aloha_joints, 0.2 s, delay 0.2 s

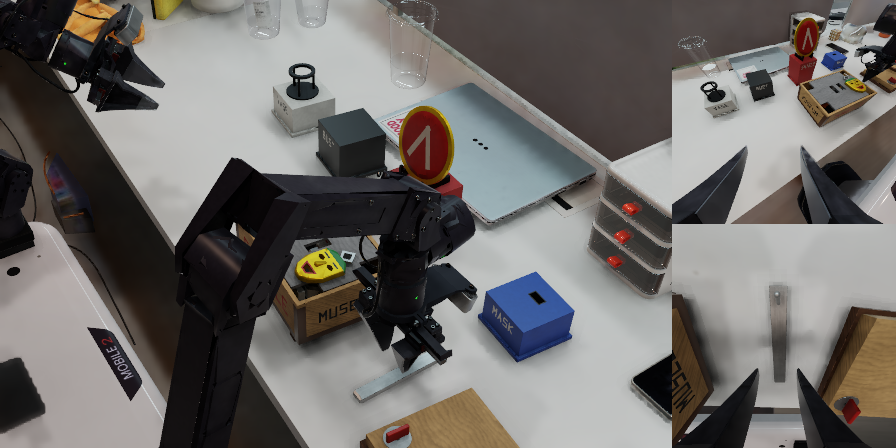R joints 11 106 77 -60 1 12, 333 -232 52, 0 0 -100, 0 -100 0, 40. L joints 21 42 39 -40 43 32, 247 268 200, 73 -43 -53, -51 -86 0, 59. Camera -118 -784 890, 41 63 -66, 84 -55 0
[0.366, 0.726, 0.682, -0.700, 0.747, 0.556, 0.68, 0.188, 1.844, 1.351, -1.052, 0.010, 0.204, 0.47]

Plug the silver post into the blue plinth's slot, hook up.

[0.366, 0.726, 0.682, -0.700, 0.747, 0.556, 0.69, 0.192, 1.877, 1.263, -0.914, 0.013, 0.207, 0.47]
